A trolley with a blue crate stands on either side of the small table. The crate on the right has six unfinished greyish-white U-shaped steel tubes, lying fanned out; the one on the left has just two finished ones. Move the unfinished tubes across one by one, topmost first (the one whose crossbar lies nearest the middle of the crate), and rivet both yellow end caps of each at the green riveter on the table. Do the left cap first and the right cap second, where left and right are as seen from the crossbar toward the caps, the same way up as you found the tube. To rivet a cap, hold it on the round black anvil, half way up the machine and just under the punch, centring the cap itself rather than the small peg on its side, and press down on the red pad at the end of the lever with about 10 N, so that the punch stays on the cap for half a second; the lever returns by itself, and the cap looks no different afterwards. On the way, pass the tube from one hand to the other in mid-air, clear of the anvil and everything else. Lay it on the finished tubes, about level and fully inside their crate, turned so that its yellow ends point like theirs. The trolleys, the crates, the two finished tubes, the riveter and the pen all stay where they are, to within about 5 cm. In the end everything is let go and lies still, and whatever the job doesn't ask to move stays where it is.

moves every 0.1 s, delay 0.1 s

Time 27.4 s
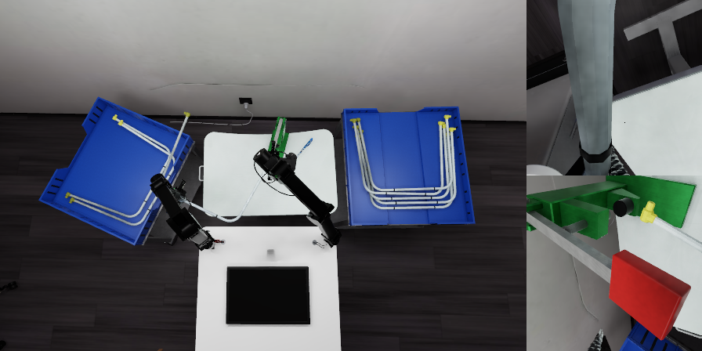C578 R491840340492583555487553416000 L384894297519598490543501590013

L510498498499498495490
L510498498499498495490
L508499499500499495490
L505499500500499497490
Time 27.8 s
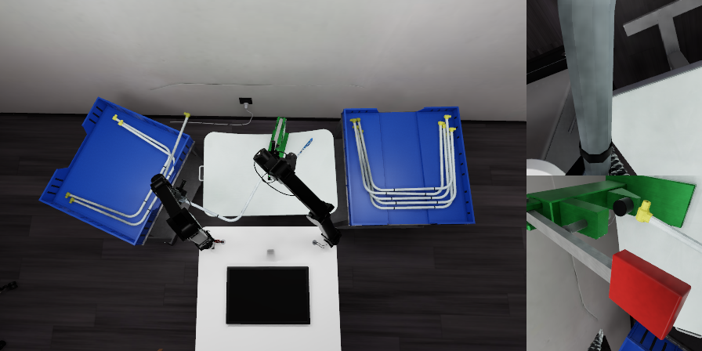C578 R491840340492583554487553416000 L385894296521597490542501591013

L502500500
hold
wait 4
L501500504
L501500507
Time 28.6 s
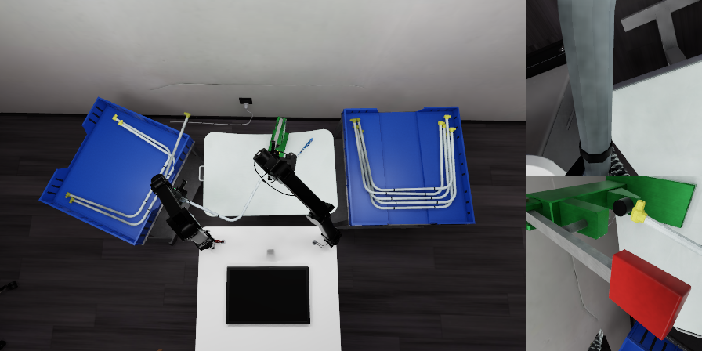C578 R491840340492584554487553416000 L386894297523597490541500591013

L503500514
L504500519
R500503500 L504500521
R500506499 L504500521
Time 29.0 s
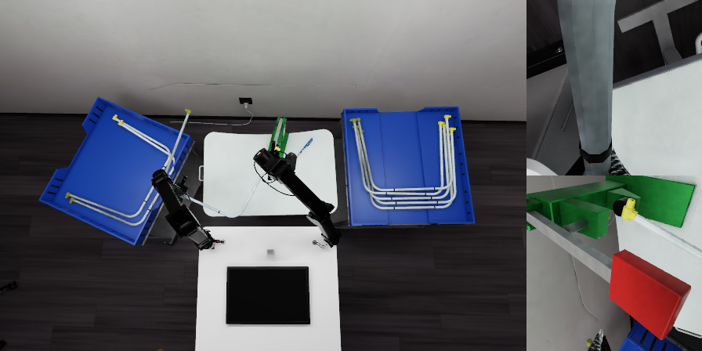C578 R491840340492584554487553416000 L387894302523597490542500591013

R500512498 L503500516
R500514498 L503500512
R499520498502501503500 L502502506
R498525498502501503500 L501504502
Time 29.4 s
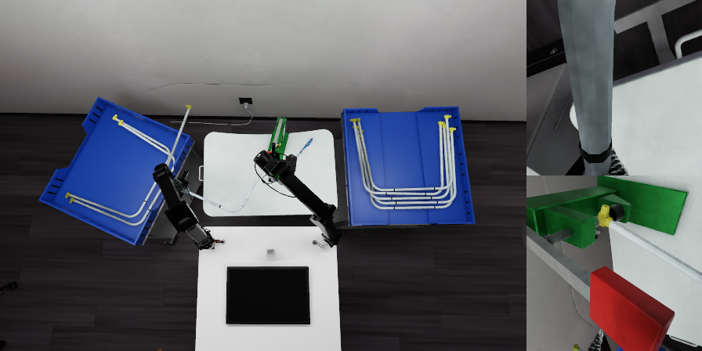C578 R492847339493585553488552415000 L388894308523597490541500591013

R496529498502500503500 L500506501
R496532498 L500507501
R497534498 L500507501
R497533499 L500507501
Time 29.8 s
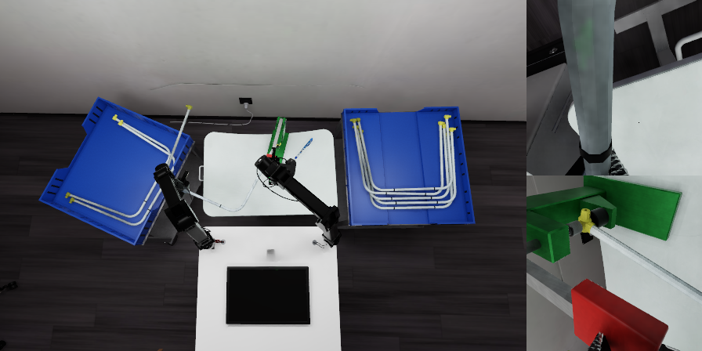C578 R492860338492584554488553416000 L388896308523597489541500591013

R497530499 L500505501
R497528498 L500502501
R497521498
R498525496
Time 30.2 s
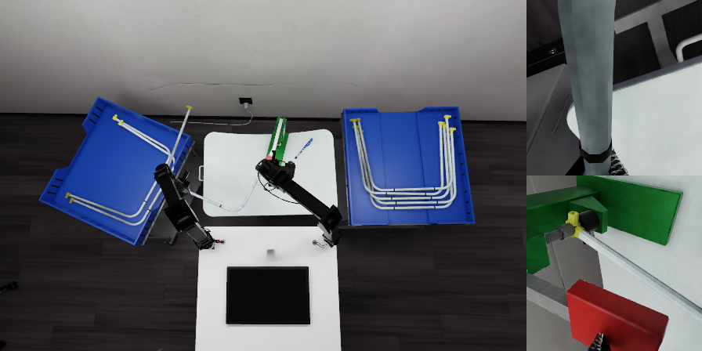C578 R491867339490580559486557419000 L388897308523597489541500591013

R499525493495499499500
R500525492493499498500
R501525491492499498500
R501525490491499498500
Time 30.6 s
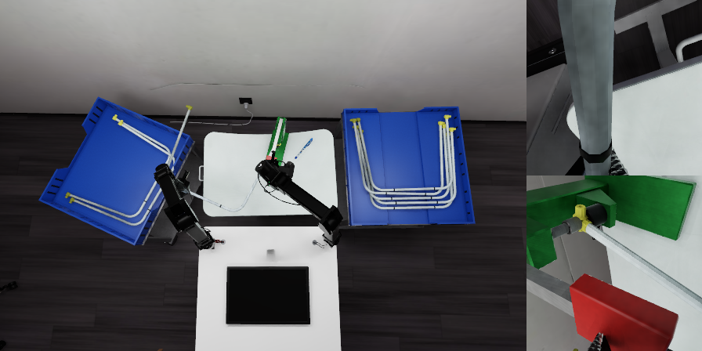C578 R490867340489578561484560421000 L388897308523597489541500591013

R501525490491498497500
R502525490491498497500
R502525489491498497500
R502525489491498497500
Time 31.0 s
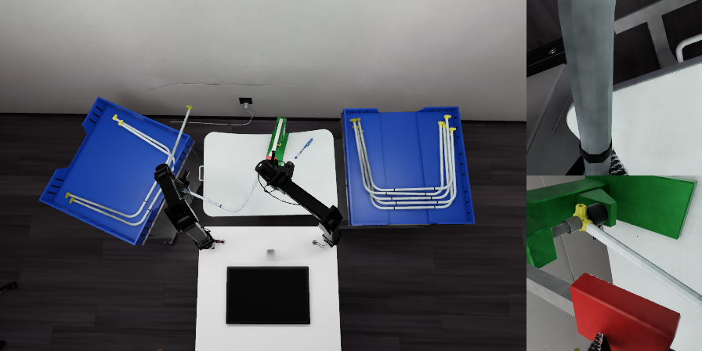C578 R490867340489578562484560421000 L388897308523597490541500591013

R502525489491498497500
R502525489491498497500
R502525489491498497500
R502525489491498497500
R502517490491498497500
R502510490491498497500
R503493491491498497500
R504477492493499497500
R505457495496499498500 L497494496
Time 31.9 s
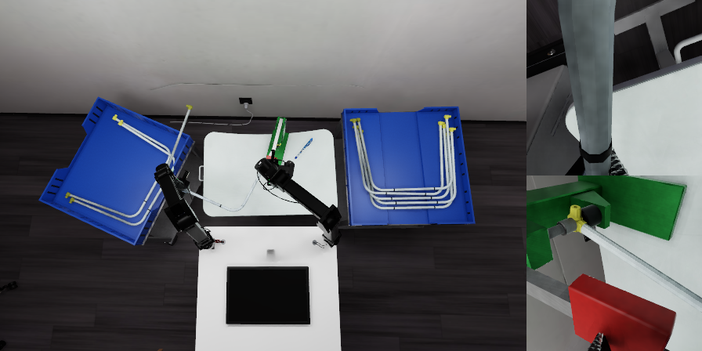C578 R490864339490582557485555418000 L388897309523597490541499591013

R507448497497500498500 L493489492
R531465492497500498500 L483489480500497500490
R554487485496499497500 L474492471500495500490
R567501486496499496514 L462497472500488499490
